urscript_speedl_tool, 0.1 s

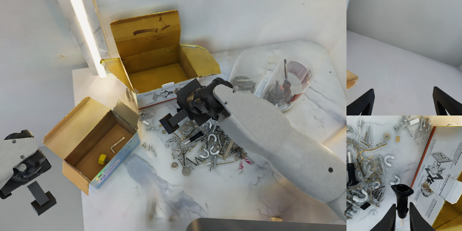R 39 841 353, -24 93 28, -58 -37 73, 16. L -356 771 151, -42 91 0, -70 -32 -64, 69. Camera 966, 0 93 36, 100 0 0

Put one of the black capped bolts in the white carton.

speedl(in_tool([-0.034, 0.122, 0.007, 0.02, -0.15, 0.32]), a=5) # right
rq_move(223) # right
speedl(in_tool([0.000, 0.000, 0.000, 0.00, 0.00, 0.00]), a=5) # left
rq_move(55) # left
